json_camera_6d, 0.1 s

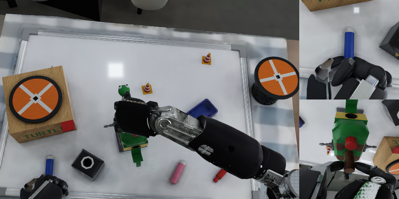R -40 38 760, -22 -10 97, -95 26 -19, 17, tips 17 26 146, -1 66 139, -6 41 89, -15 37 86, -37 37 81. L -253 200 835, -11 -12 99, 99 -4 10, 16, tips 40 26 134, 54 67 122, 45 47 85, 53 47 79, 68 35 63. Camera 881, 8 -39 -92
{"right": {"position": [-0.040, 0.038, 0.760], "rotation": [0.232, 0.960, 0.156, -0.947, 0.260, -0.191], "gripper": 0.017, "thumb": [0.017, 0.026, 0.146], "index": [-0.001, 0.066, 0.139], "middle": [-0.006, 0.041, 0.089], "ring": [-0.015, 0.037, 0.086], "little": [-0.037, 0.037, 0.081]}, "left": {"position": [-0.253, 0.200, 0.835], "rotation": [-0.025, -0.992, -0.125, 0.994, -0.038, 0.103], "gripper": 0.016, "thumb": [0.040, 0.026, 0.134], "index": [0.054, 0.067, 0.122], "middle": [0.045, 0.047, 0.085], "ring": [0.053, 0.047, 0.079], "little": [0.068, 0.035, 0.063]}}

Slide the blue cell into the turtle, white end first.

{"right": {"position": [-0.040, 0.038, 0.760], "rotation": [0.233, 0.960, 0.155, -0.947, 0.260, -0.190], "gripper": 0.000, "thumb": [0.017, 0.026, 0.146], "index": [-0.001, 0.065, 0.139], "middle": [-0.006, 0.041, 0.089], "ring": [-0.015, 0.037, 0.086], "little": [-0.037, 0.037, 0.081]}, "left": {"position": [-0.251, 0.194, 0.821], "rotation": [-0.025, -0.992, -0.125, 0.994, -0.038, 0.103], "gripper": 0.000, "thumb": [0.040, 0.026, 0.134], "index": [0.054, 0.067, 0.122], "middle": [0.045, 0.047, 0.085], "ring": [0.053, 0.047, 0.079], "little": [0.068, 0.035, 0.063]}}
